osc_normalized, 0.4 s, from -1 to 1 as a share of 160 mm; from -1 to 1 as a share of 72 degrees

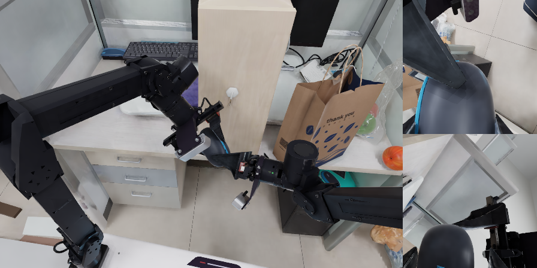R 242 27 204, 20 97 -11, -63 22 74, 54. L 264 55 219, -7 -65 -76, -32 73 -60, 60. Camera -128 2 714, 64 13 -76, 20 -98 0

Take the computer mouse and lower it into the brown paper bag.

[0.000, 0.001, 0.003, 0.000, 0.000, 0.000, -0.18, 0.000, 0.000, 0.000, 0.000, 0.000, 0.000, 0.54]
